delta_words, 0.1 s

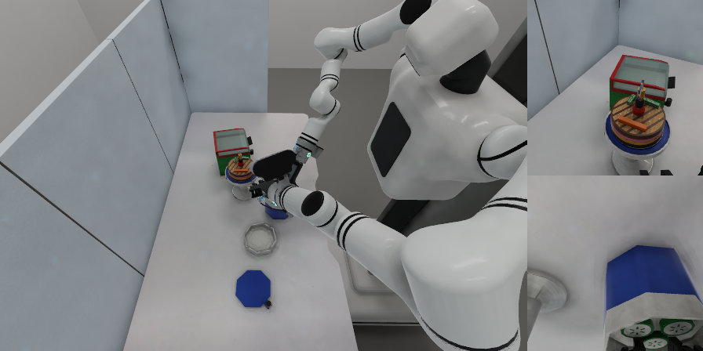R 48 647 439, -44 71 -55, 78 0 -62, 29. L -15 555 423, -37 64 67, 87 0 49, 16. Camera 730, 0 77 64, 100 0 0

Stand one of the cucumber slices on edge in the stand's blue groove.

R right 0 close 8 L right 0 close 1
